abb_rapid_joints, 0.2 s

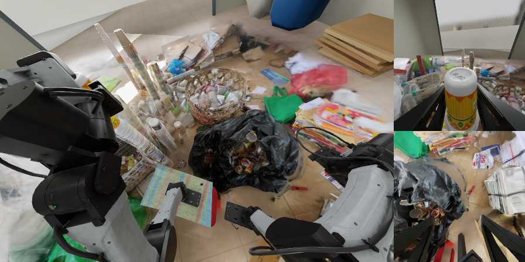R joints -38 87 82 -62 2 4, 273 -387 449, 28 -26 -92, -67 -74 0, 81. L joints 28 60 106 -46 -23 0, 181 344 814, 63 78 0, 78 -63 0, 51. Camera 56 0 966, 43 26 -87, 29 -95 -14
T_ROB_R: MoveAbsJ [-37.7,87.1,81.8,-62.3,2.0,4.1], vmax, fine, tool0;
T_ROB_R: g_MoveTo 80.7;
T_ROB_L: MoveAbsJ [28.4,59.5,106.0,-46.1,-22.7,0.4], vmax, fine, tool0;
T_ROB_L: g_MoveTo 50.9;

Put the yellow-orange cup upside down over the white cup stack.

T_ROB_R: g_MoveTo 81.5;
T_ROB_L: MoveAbsJ [49.3,61.5,108.9,-45.9,-2.9,0.6], vmax, fine, tool0;
T_ROB_L: g_MoveTo 40.5;
